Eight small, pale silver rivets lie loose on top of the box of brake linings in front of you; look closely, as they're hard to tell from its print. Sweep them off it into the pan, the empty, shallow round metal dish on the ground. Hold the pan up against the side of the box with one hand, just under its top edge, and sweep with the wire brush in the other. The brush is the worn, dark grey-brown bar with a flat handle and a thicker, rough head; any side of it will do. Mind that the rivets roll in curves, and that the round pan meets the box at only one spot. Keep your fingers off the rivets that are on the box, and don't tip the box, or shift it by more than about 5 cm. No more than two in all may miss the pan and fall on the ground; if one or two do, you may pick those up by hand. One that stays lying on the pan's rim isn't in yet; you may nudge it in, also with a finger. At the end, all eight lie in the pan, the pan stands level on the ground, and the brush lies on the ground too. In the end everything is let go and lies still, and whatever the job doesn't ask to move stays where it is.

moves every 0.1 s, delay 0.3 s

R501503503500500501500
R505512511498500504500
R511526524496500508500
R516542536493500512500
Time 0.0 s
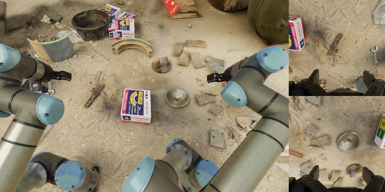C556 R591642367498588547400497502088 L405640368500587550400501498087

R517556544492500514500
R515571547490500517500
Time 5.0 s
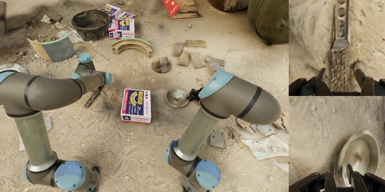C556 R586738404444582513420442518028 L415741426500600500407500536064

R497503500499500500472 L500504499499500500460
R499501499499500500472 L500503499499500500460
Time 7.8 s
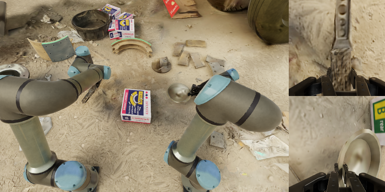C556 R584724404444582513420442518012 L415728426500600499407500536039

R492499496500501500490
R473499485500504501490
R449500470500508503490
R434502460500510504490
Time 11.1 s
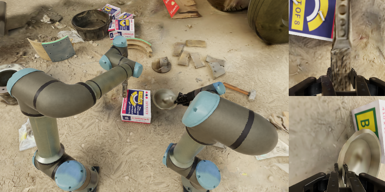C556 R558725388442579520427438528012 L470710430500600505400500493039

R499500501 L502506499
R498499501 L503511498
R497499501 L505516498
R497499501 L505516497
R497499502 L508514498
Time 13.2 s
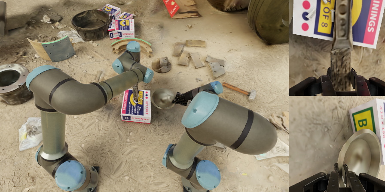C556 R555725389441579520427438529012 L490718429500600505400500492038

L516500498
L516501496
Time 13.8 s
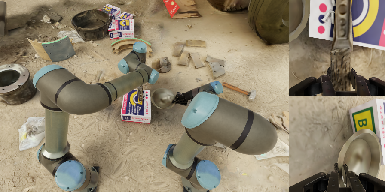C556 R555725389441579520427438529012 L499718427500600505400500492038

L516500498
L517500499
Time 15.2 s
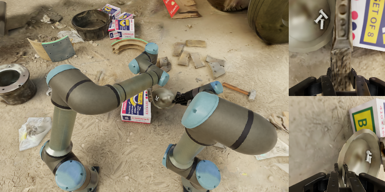C556 R555725389441579520427438529012 L514717426500600505400500492038

R504494498501483500490 L504489500
R506492497501477500490 L502485500
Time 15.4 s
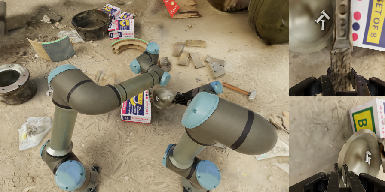C556 R555725389441579520427438528012 L516717426500600505400500492038

R506492497501476500490 L502483499
R504495498500485500490 L501487500
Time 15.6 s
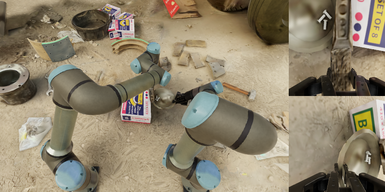C556 R556724389440579515424438522012 L516716426499600505400500492038

R501499499500493501490 L501493500
R499502498 L501497500
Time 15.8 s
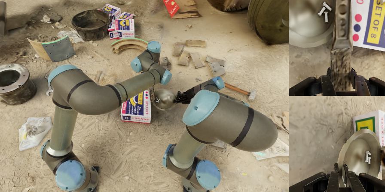C556 R557722388439579507422438510012 L516714426499600505400500492039

R499501499 L500497500
R499501499
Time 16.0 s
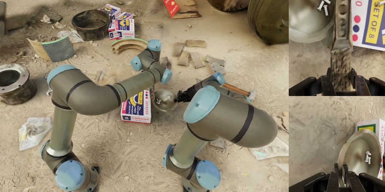C556 R558721388438579503422438505012 L516712426499600505400500492039

R499501499
hold
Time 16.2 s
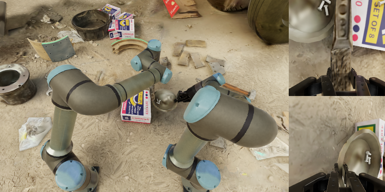C556 R558721388438578504422438505012 L516712426499600505400500493039

hold
hold
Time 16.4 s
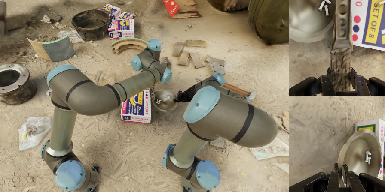C556 R558721388438578503422438505012 L516712426500600505400500493039

hold
L492500499500499500490
L470499496500496500490
L441497490500492500490
L415497482500488500490
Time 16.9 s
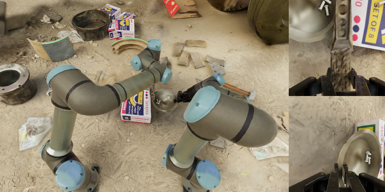C556 R557722388438578503422438505012 L516712426499600505400500493039

L402498474500486499490
L399501467500485499490
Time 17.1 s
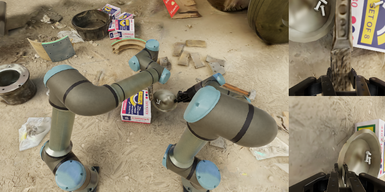C556 R557722388438578503422438505012 L503711424499600505401500487039

L407504463500486500490
L425505465500488500490
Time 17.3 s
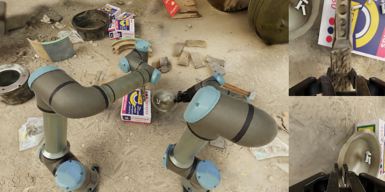C556 R557722388438578503422437505012 L490711421499600505402500480039

L451505476500492500490
L478502489500496500490
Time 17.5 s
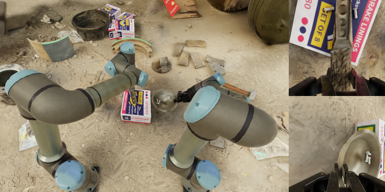C556 R557722388438578503422437505012 L469712413499600505405500470039

L495501498
hold
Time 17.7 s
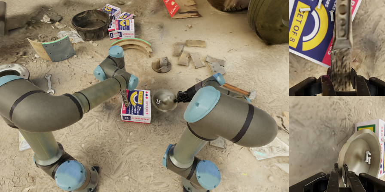C556 R557722388438578503422437505012 L460712409498600505406500465039

hold
hold
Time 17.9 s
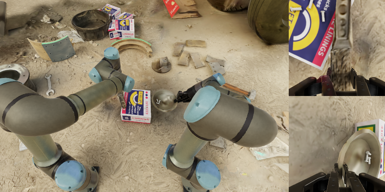C556 R557722388438578503422437505012 L460712409498600504406500465039

R500501500 L503505500
R500503500 L504511500
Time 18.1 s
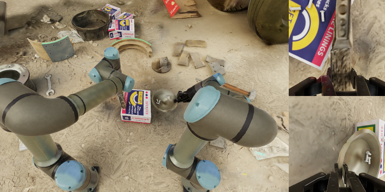C556 R557722388438578503422437505012 L460713409498600505406500465039

R500504500 L507515500501500500490
R500503501 L507515500
R500503501 L511510501
R500503501500499499490 L513506503
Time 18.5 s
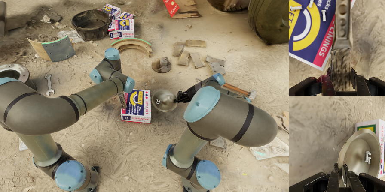C556 R557723388438578503422437505012 L461716409498600505406500465039

R500503501 L516502504
R500502501 L516501505
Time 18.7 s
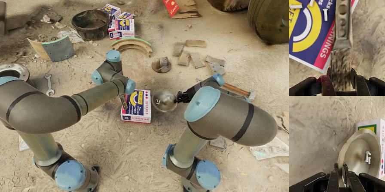C556 R557723388438578503422437505012 L463717409498600506406500465039

R500501502 L515501504
R500501502 L515501504
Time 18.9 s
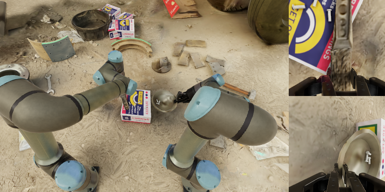C556 R557724388438578502422438505012 L465717410498600506406500465038

R500502502 L515501504
R501502502 L516501505
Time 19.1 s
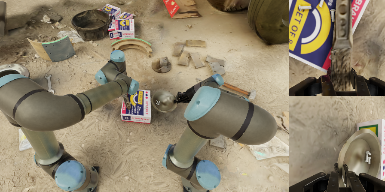C556 R557724388438578502422438505012 L468717410498600506406500465038

R500502501 L515501505
R499502501 L516501505
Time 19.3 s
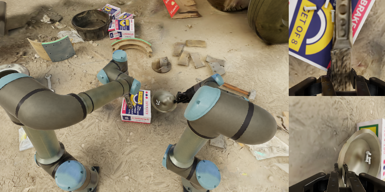C556 R557724388438578503422438505012 L472717411498600506406500465038

R499502501 L515501504
R498501501 L516501504
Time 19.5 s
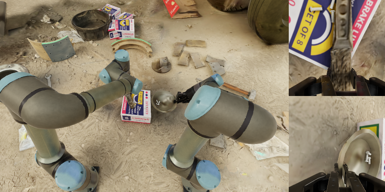C556 R557725389438578503422438505012 L475717412498600506406500465038

R498500500 L515501504
R497500500 L516501505
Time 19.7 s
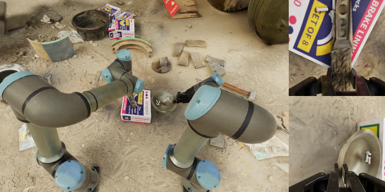C556 R557725389438579503422438505012 L477717413498600506406500465038

L515501505
L515501505
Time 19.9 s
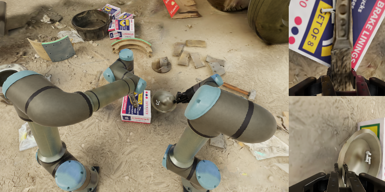C556 R556725389438578503422438505012 L480717413498600506406500465038

L515501504
L516501504
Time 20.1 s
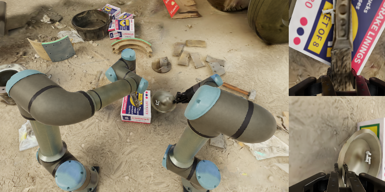C556 R556725389438578502422438505012 L483717414498600506406500465038

L516501504
L515501505
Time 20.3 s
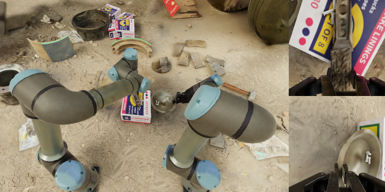C556 R556725389438578502422438505012 L486717415498600506406500465038

L515501505
L515501504
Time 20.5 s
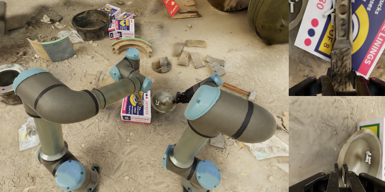C556 R556725389438579503422438505012 L489717416498600506406500465038

L516501502
L516501501
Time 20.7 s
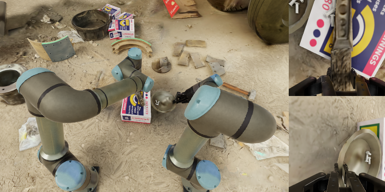C556 R556725389438579503422438505012 L491717416498600506406500465038

L516501502
L516501503
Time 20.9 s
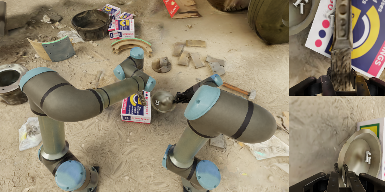C556 R556725389438579503422438505012 L494717417498600506406500465038

L515501504
L515501504
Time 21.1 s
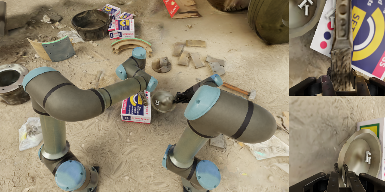C556 R556725389438579503422438505012 L496717417498600506406500465038

L510501503
L509501503
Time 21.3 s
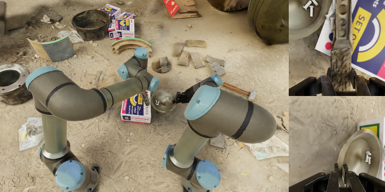C556 R556725389438579503422438505012 L499717417498600506406500465038

L509501502
L510501503
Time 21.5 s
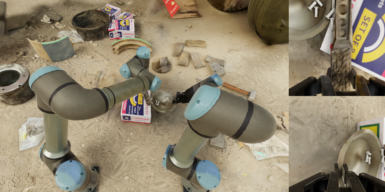C556 R556725389438579503422438505012 L502717418498600506406500465038

L509501502
L508501503
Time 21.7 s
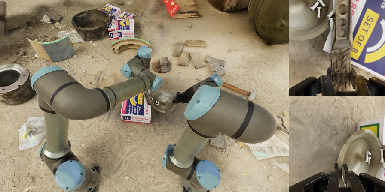C556 R556725389438579503422438505012 L503717419498600506406500465038

L508500502
L507500502
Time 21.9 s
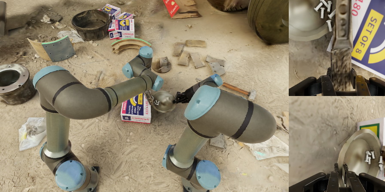C556 R556725389438579503422438505012 L505717419498600506406500465038

R501497495501491500490 L505495501
R501494490501482500490 L504490501
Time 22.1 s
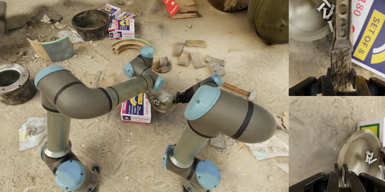C556 R556725389438579503422438505012 L506717419498600506406500465038

R502491486501475500490 L502486501
R502492485501476500490 L501483501
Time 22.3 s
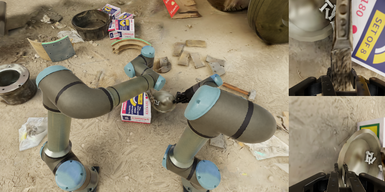C556 R556725388438578502422438504012 L507717419498600506406500465038

R502495491501485500490 L500488501
R501499496500493500490 L500494500
